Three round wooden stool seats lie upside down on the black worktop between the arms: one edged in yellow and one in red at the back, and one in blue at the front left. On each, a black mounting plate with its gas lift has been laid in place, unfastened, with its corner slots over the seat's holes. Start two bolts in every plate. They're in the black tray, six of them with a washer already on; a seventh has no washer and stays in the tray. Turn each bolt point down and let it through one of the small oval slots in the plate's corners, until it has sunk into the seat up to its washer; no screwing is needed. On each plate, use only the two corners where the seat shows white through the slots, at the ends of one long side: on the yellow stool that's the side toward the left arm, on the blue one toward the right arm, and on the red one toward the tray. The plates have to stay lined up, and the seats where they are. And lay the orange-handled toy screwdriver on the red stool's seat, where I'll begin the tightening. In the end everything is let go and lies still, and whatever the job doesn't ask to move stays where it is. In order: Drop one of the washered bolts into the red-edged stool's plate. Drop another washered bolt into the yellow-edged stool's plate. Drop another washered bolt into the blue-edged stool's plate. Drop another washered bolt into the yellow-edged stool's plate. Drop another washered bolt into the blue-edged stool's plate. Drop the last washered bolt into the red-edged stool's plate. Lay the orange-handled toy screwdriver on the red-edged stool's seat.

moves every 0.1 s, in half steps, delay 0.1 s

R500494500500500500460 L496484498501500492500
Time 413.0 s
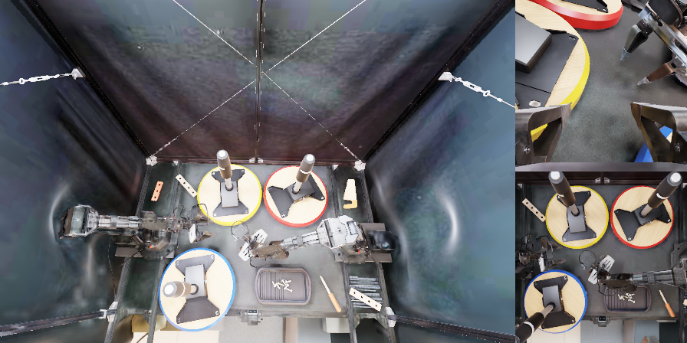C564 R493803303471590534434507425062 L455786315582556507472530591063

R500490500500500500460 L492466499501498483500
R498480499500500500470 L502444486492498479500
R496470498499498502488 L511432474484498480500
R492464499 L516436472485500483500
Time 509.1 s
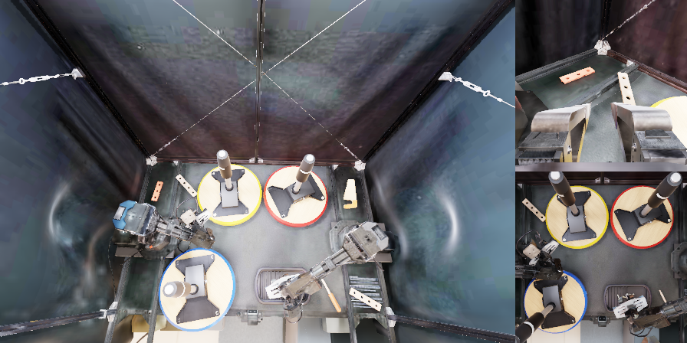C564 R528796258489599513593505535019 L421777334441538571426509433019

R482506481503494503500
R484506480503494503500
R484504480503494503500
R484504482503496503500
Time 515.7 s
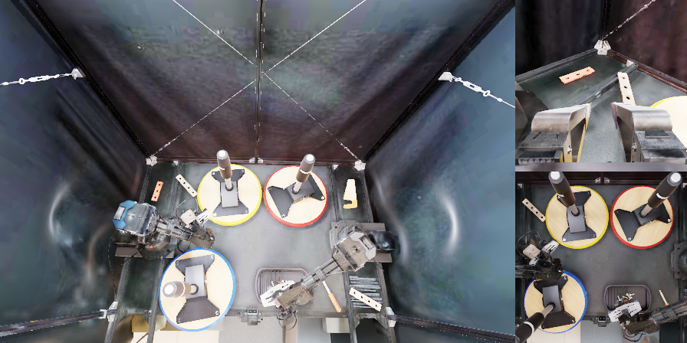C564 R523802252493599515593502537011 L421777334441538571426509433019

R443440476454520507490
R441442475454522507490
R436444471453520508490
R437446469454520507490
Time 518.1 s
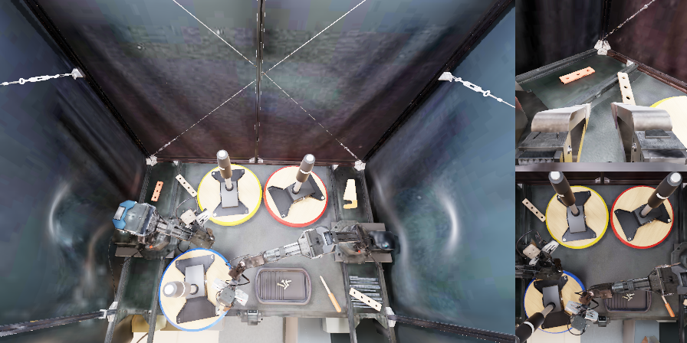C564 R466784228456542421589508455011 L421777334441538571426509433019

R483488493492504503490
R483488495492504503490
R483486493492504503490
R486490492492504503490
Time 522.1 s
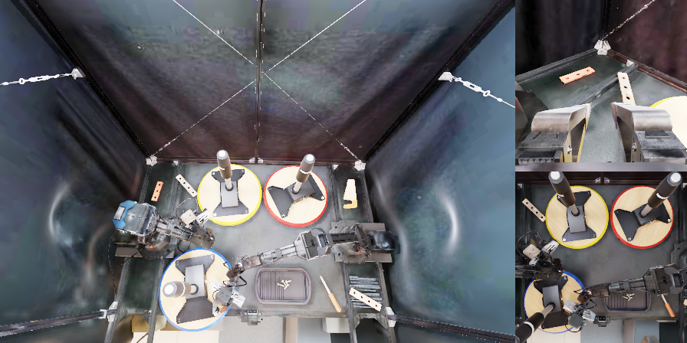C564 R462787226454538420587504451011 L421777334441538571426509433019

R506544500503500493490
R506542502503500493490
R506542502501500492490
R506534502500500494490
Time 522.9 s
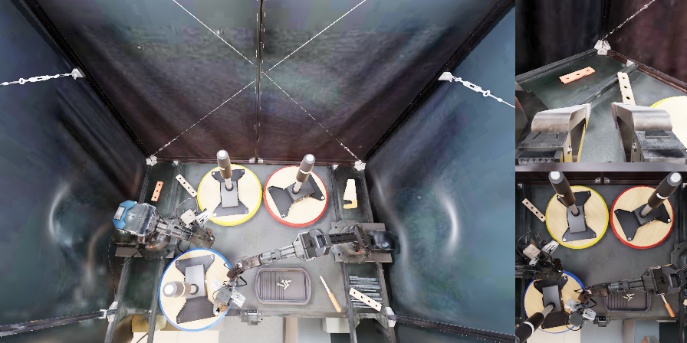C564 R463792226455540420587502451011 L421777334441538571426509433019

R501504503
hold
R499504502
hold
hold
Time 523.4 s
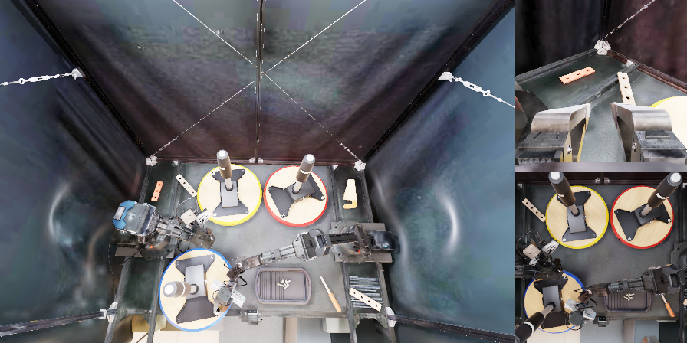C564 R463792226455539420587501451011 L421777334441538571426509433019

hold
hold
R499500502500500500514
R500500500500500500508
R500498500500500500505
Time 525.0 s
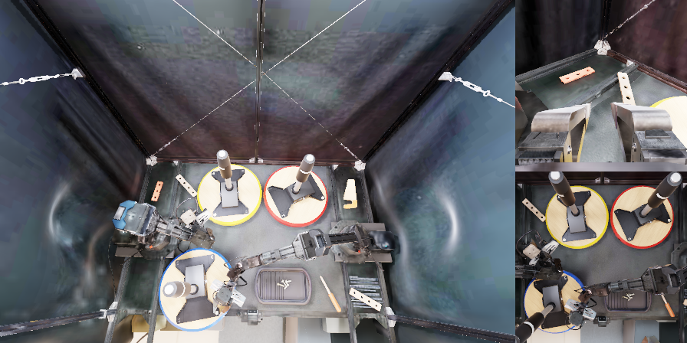C564 R463793226455540420587501451019 L421777334441538571426509433019

hold
R506486500 L515490489496500498500
R512474503 L532480476493500495500
R526458496 L553480462487500490500
R534440491500498500500 L565486454482502486500
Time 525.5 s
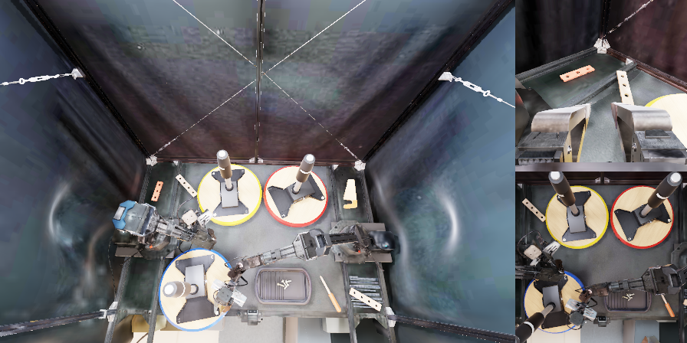C564 R465792227455541420587500451019 L424776332441540570426509433019

R543438481 L571492450481502483500
R534456482 L550496465487502490500
R541454474502494501500 L548500464487502490500
R555452467503492499500 L558502460483500489500
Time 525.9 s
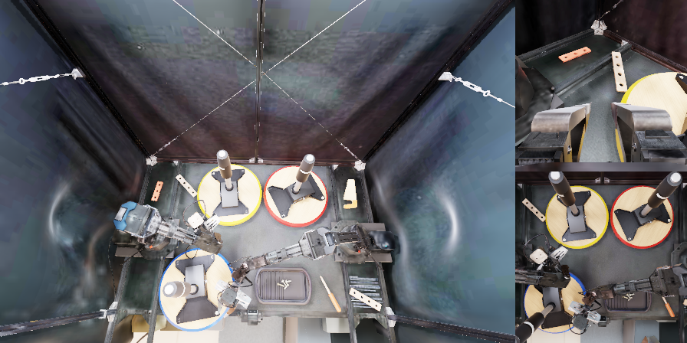C564 R471785225457542420588499452019 L435775325446552566426508433019

R564440462502492501500 L570502453480502485500
R550452469500494500500 L552502465483502489500
R553458468500494500500 L552502464484502487500
R557458468501492498500 L561504459482502486500
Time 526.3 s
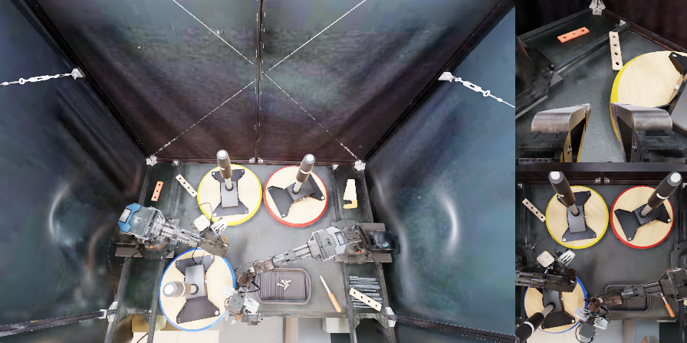C564 R478778220459542419589499455019 L443775319449560562426507433019

R567450461502490501500 L572506452479504482500
R553460468502492501500 L552504464484502487500
R554464464502492501500 L554504464484502487500
R561464465500492500500 L563506459482502486500
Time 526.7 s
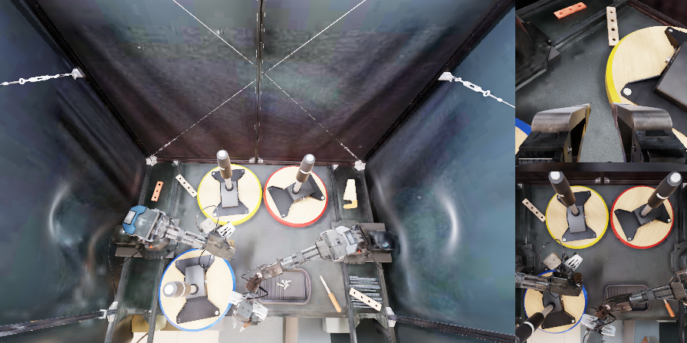C564 R487772215463543418591498458019 L453776313455570556426506433019

R567456459500490500500 L572508452479504482500
R554464464499492502500 L555504462484502487500
R556470465501492503500 L555504462484502487500
R559468464501492503500 L564504457481502483500
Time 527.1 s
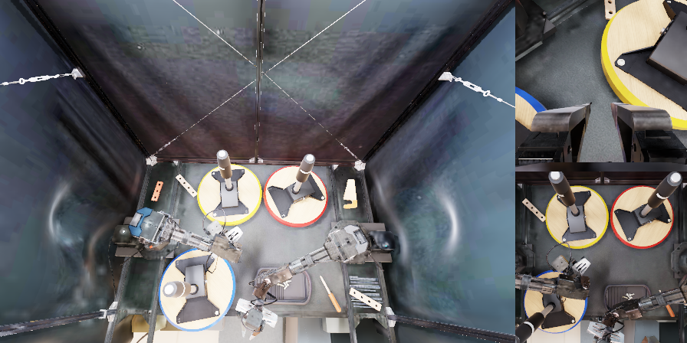C564 R496766209467543416593498462019 L463778307461578549426505432019

R568460457499488502500 L573506451477504482500
R553472466500490500500 L555502462484504487500
R555474467500490500500 L557502463485504485500
R561472465501490503500 L566504456481502483500
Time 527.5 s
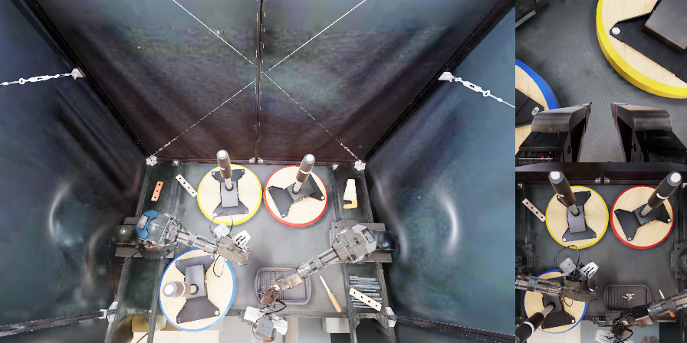C564 R506760203471543414594499467019 L473780300468585541426504433019

R570466458501488503500 L573506451478502480500
R556474465499490502500 L556502465483502484500
R556478465499490502500 L557500463483502484500
R558476466499490502500 L563502459481502483500
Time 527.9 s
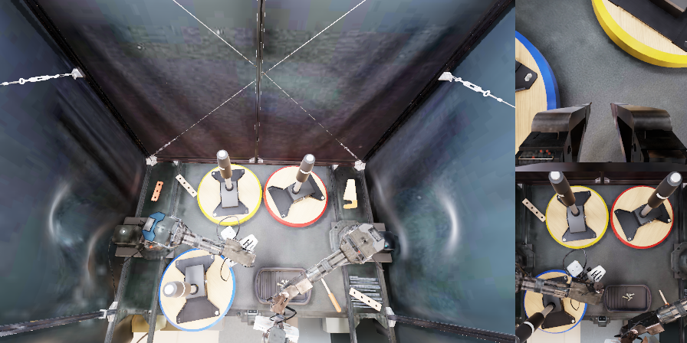C564 R515756198475542413596500473019 L482782294474591533426504433019

R570472458499488502500 L574504453478502480500
R555478467501490503500 L556500465485502485500
R548486473501490503500 L559500464483502484495
R542488477499492502500 L567502459479504482495
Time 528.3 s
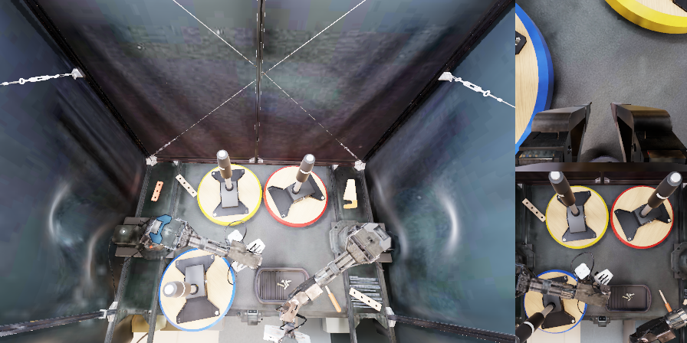C564 R524751191480541411598501478019 L492785287482595525426503433018

R548490475500492500500 L577504452476502479500
R537492479500494500500 L556498470485500485500
R523498488 L558496470483500484500
R509502495 L568498463480502481500
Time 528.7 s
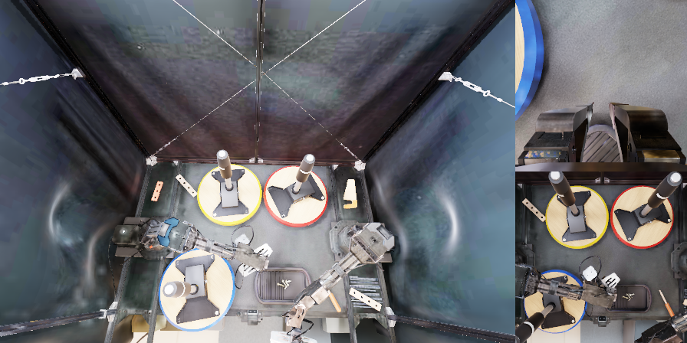C564 R530749188483541410598501482019 L501788280489598515425502434015

R505502498 L579502457479502478500
R504502500 L558494470484500482500
R504502500 L558494470484500482500
R505500498 L567496465480500481500
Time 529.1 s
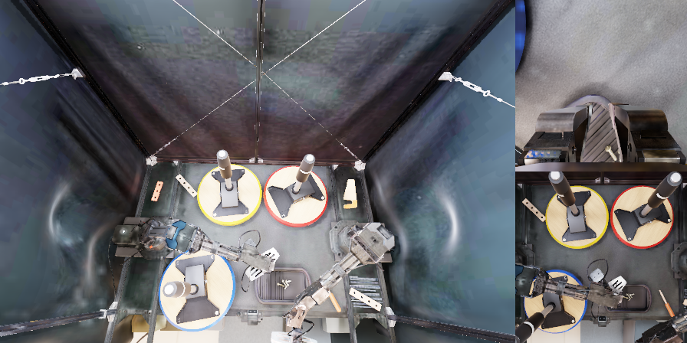C564 R530749188483541411598501482019 L511791274496600506424501435015

R505500498 L580502460476502479500
L560492471484500482500
L557494472484500482500
L560496471484500482500
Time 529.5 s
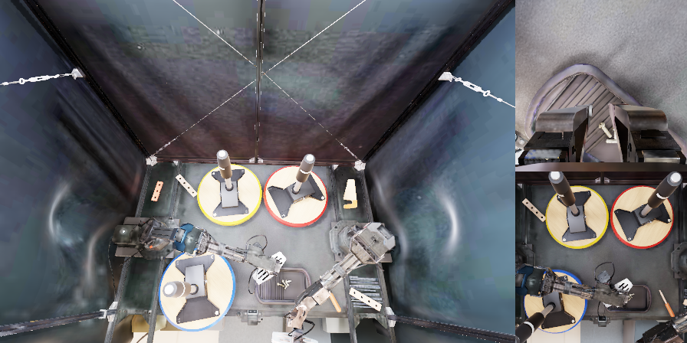C564 R531749188483541411598501482019 L520795267504600496424500435015

L560496471482500481500
L555492478483500484500
L545488480487500486500
L539486486490500487500
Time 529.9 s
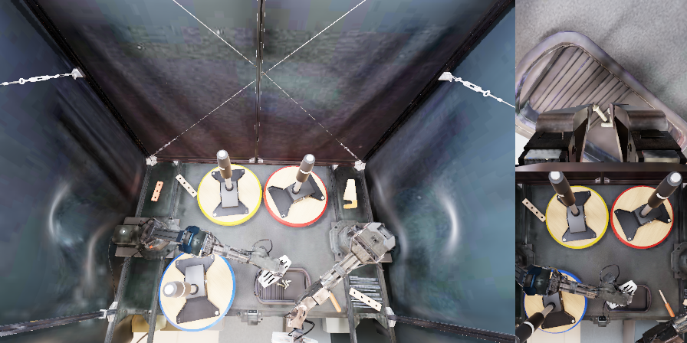C564 R531749188483541411598501482019 L527798263509599488423500436015

L533484488492500488500
L528484490491498490500
L525484491491498490500
L525482491494500489500
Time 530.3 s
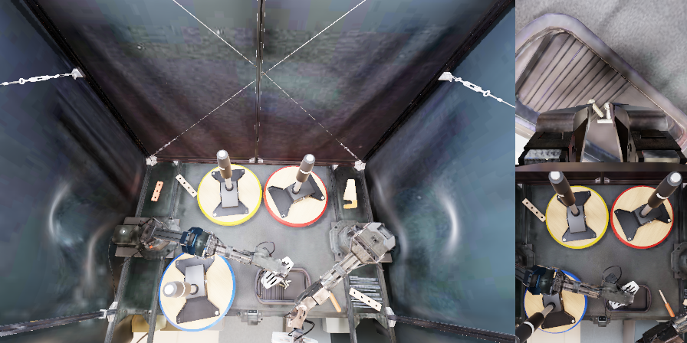C564 R531749188483541411598501482019 L530801261511598486423499436015

L526482496494500489500
L528482496494500489500
L523478497493500491500
L519474497495498491500
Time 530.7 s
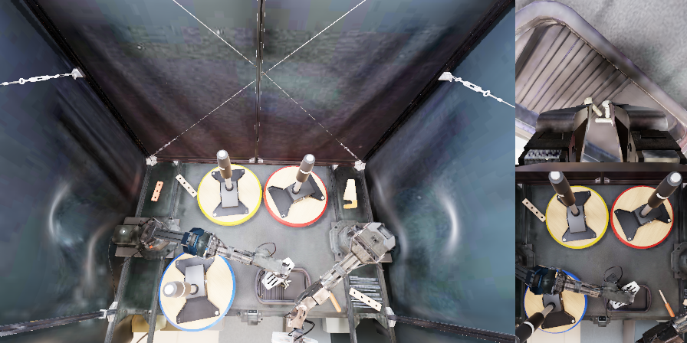C564 R531749188483541411598501482019 L532803260513598484423500436015

L517470501495498491500
L517470501495498491500
L514470502497498492500
L514468502497498492500
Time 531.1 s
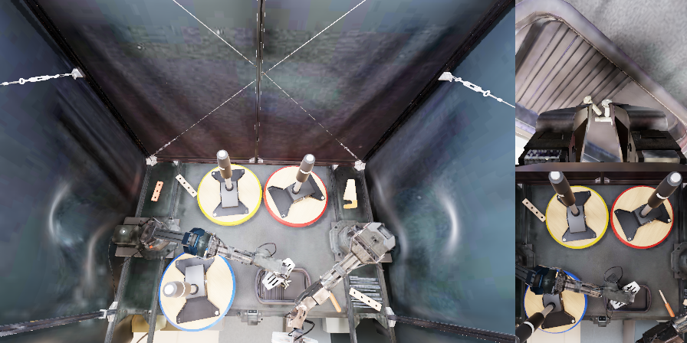C564 R531749188483541411598501482019 L532804260514598483423500436015

L513472501496498494500
L509474499
L506478500
L504484500
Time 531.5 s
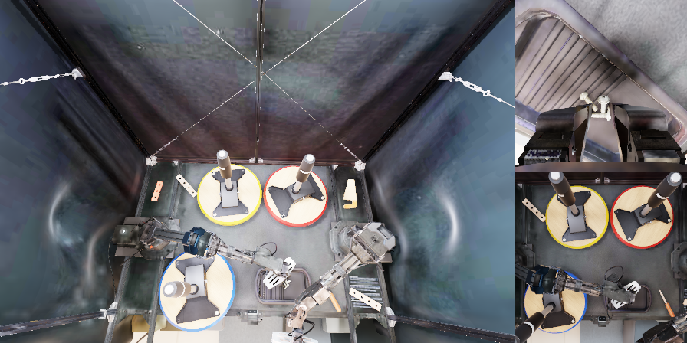C564 R531749188483541411598501482019 L534802260515597482424500435015

L503488499
L503492499
L502494501
hold
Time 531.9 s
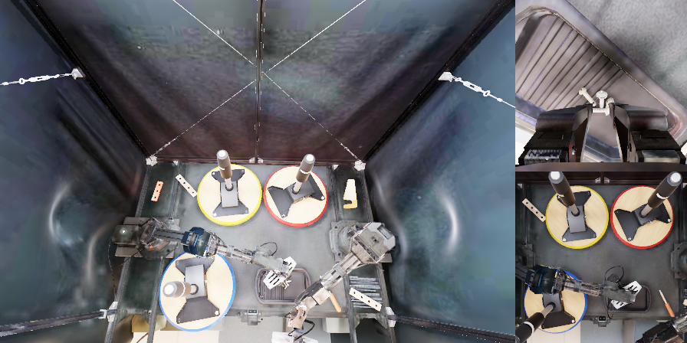C564 R531749188483541411598501482019 L534800260516597482424501435015

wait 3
L499514497
L503524499
L499526497
L494536498502502505500
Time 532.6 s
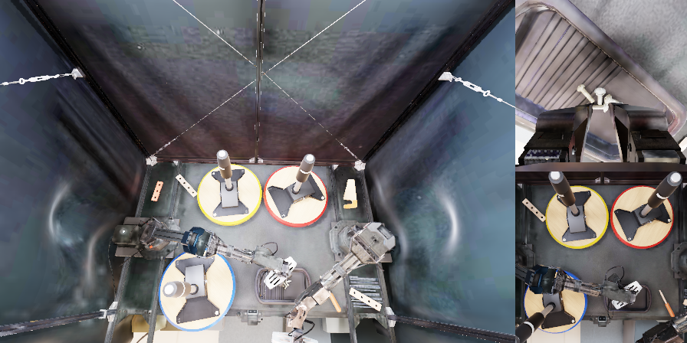C564 R531749188483541411598501482019 L535800260518597481424502435015

L491544501503502508500
L492548499503502508500
L492544499501502507500
L494544500501500507500
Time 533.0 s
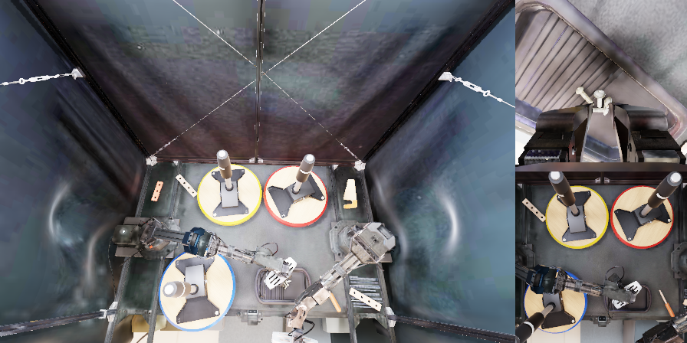C564 R531749188483541411598501482019 L535802260518597481424501435015

L494546500502500505500
L494544500
L493540497
L488544502501500509500
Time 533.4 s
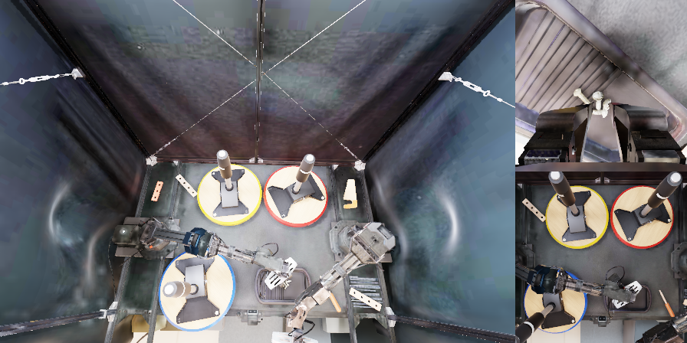C564 R531749188483541411598501482019 L536803260518597481424502435015

L487544501502500510500
L487540499503502508500
L492532499
L492530499
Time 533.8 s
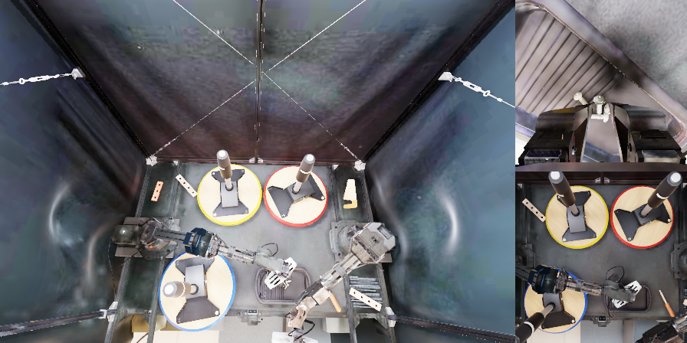C564 R531749188483541411598501482019 L536805260517597481424501435015

L491530501
L494522500
L494512498
L496510498
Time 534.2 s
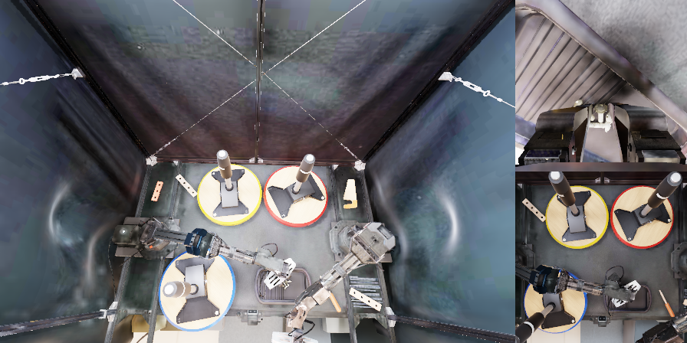C564 R531749188483541411598501482019 L535808260515597482423500436015

L499504497
hold
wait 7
L497502501500498500486
L498502499500500500486
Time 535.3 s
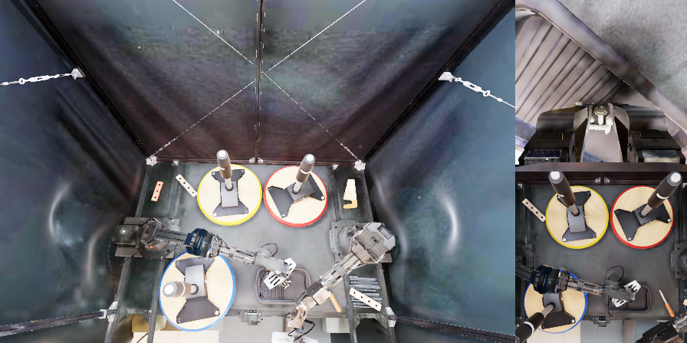C564 R531749188483541411598501482019 L535808260515597482423500436013

L496502498499500502490
L496500498499500502491
L498500499499498502491
L496504500
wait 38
L500494500
L500486500
L500468500
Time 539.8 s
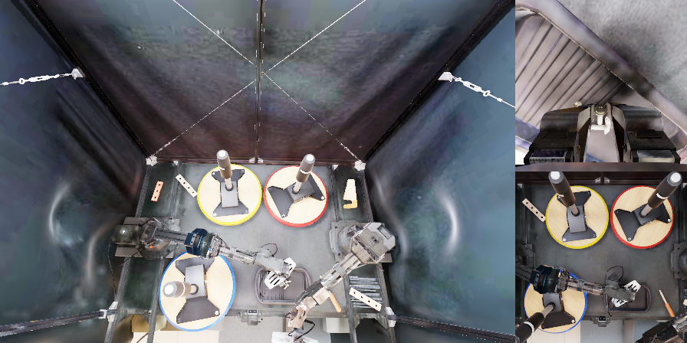C564 R531749188483541411598501482019 L534808260514597482424499435011

L504454500
L500424504499504491491
L497398507500506485491
L475374522502512479491
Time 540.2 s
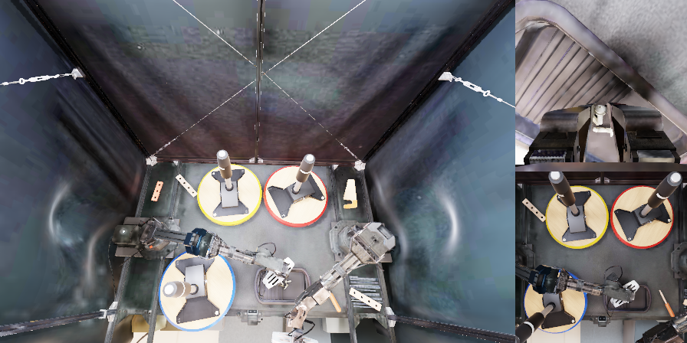C564 R531749188483541411598501482019 L531805261510598483423497436010

L457364536503518477491
L440374549506522474491
L433382556508524471491
L430392568510524467491
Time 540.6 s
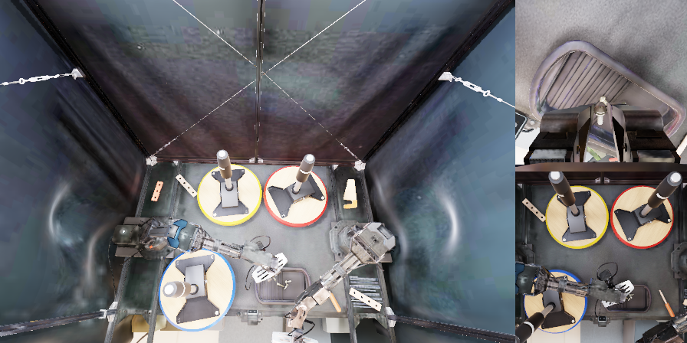C564 R531749188483541411598501482019 L519786266518597485415507448010

L429402576510524465491
L437416571510522465491
L447432562511520468491
L456442557511518470491
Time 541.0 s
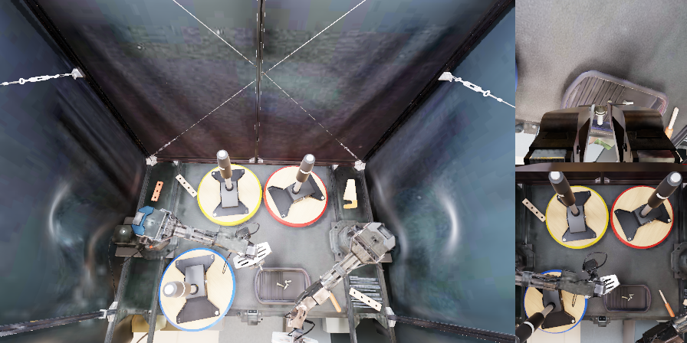C564 R531749188483541411598501482019 L505773277532594487411525462010

L456446557513516469491
L459450561513516469491
L463456556512514471491
L464458559515512469491
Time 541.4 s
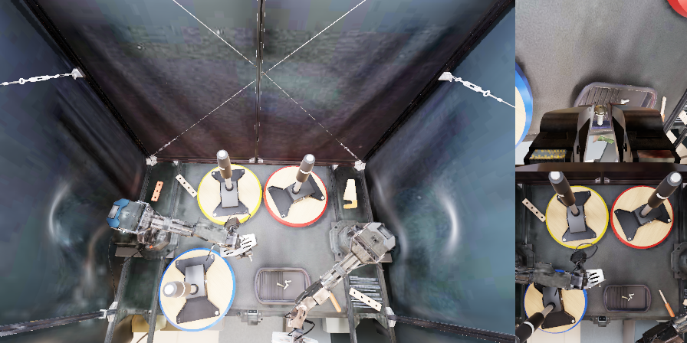C564 R531749188483541411598501482019 L496767284542590488412538473010

L462458560517514466491
L470462555515512469491
L470466557517510470491
L465470561521510470491
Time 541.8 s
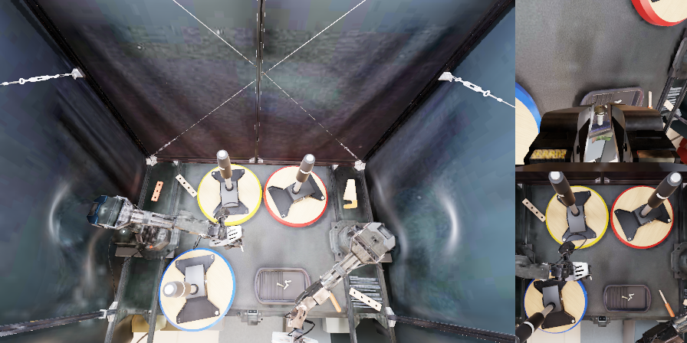C564 R531749188483541411598501482019 L487762293555583492417554483010

L476470551518508473491
L475474554521506472491
L470472561527508468491
L478476552522506474491
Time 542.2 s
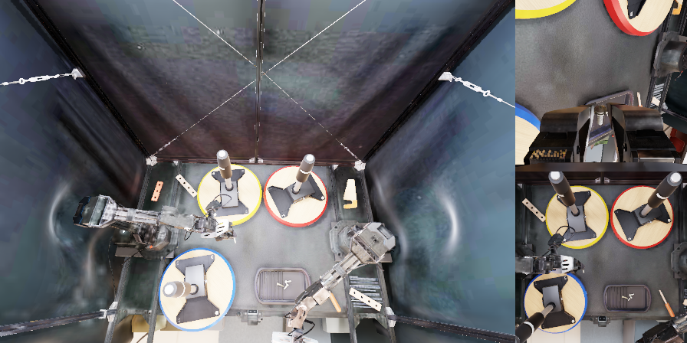C564 R531749188483541411598501482019 L480758301567574497426567494010

L478478556524504475491
L472480562530504471491
L481482551523502477491
L481480555527498477491
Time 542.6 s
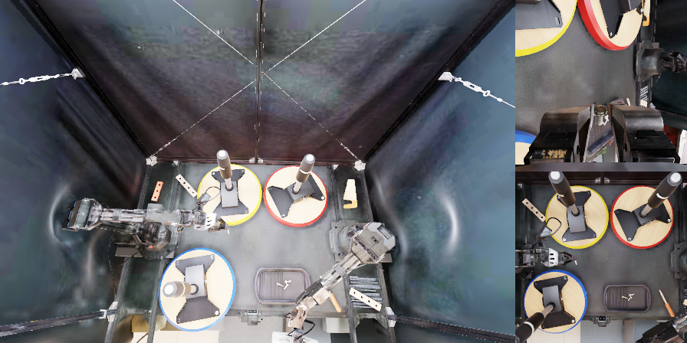C564 R531749188483541411598501482019 L473755310577563504437577506010

L474482561532498476491
L483484549526500480491
L483484556529496482491
L477486564535494480491
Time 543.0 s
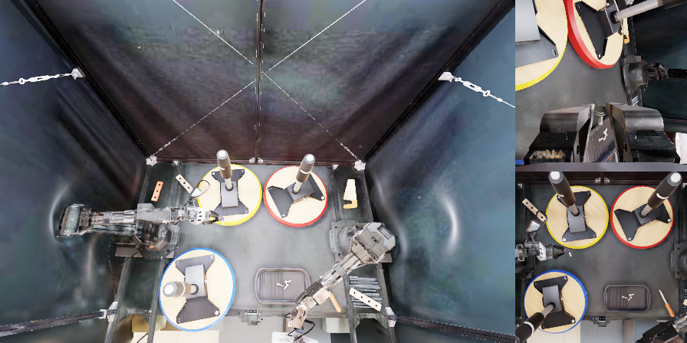C564 R531749188483541411598501482019 L468753318584552513446582518010

L472484575543492481491
L470486581545490482491
L471490579547488487491
L472490582548486490491
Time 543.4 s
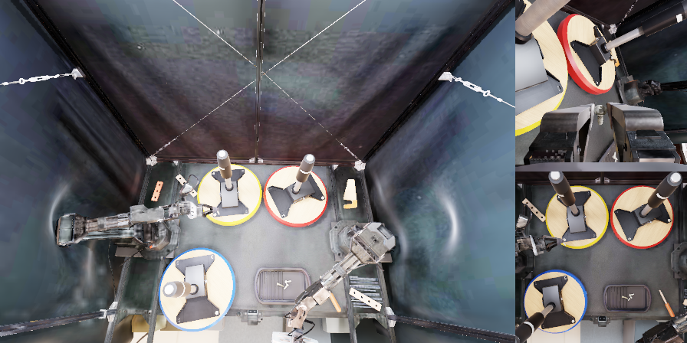C564 R531749188483541411598501482019 L460752331588537529454581536010

L474492582549486497491
L473498584549484501491
L476502583547484507491
L478506584544482510491
